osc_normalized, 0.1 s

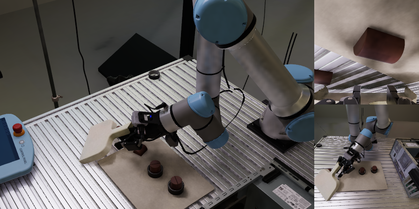R 485 -249 45, 57 -59 -57, 72 69 1, 34. Camera 931 535 891, -47 -63 -62, -80 60 0

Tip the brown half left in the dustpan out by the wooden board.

[0.008, -0.007, 0.022, -0.012, -0.011, 0.014, 0.18]
